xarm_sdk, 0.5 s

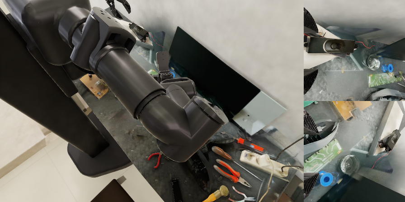R 267 -185 192, 40 59 -70, 83 -56 0, 67. L 432 312 170, 14 -70 -70, -99 -11 -9, 64. Camera -115 -567 957, 30 35 -89, 75 -66 0
right.set_servo_cartesian([267.1, -184.8, 192.4, 179.8, -45.2, 55.9])
right.set_gripper_position(544)
left.set_servo_cartesian([431.7, 311.7, 169.8, -173.1, -45.0, -88.6])
left.set_gripper_position(513)

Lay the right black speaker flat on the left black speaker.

right.set_servo_cartesian([266.9, -185.1, 192.2, 179.8, -45.2, 55.9])
right.set_gripper_position(549)
left.set_servo_cartesian([419.0, 317.0, 189.9, -173.0, -45.1, -88.8])
left.set_gripper_position(515)
